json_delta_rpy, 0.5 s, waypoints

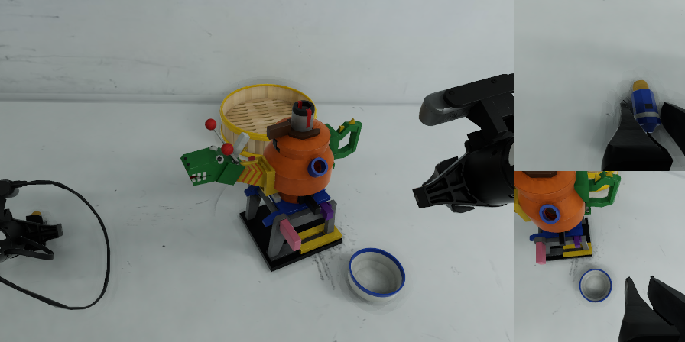R 323 -203 213, 60 11 -79, 30 -95 10, 20. L 411 398 17, 75 15 -65, 20 -98 0, 38. Camera 14 19 515, 74 -1 -67, 0 -100 1

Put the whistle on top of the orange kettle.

{"right": {"position": {"x": -0.3, "y": -0.4, "z": -0.2}, "rotation": {"roll": -0.1, "pitch": 0.1, "yaw": 0.1}}, "left": {"position": {"x": 0.4, "y": -0.1, "z": 0.6}, "rotation": {"roll": 0.3, "pitch": -0.5, "yaw": -0.2}, "grip": 0.08}}
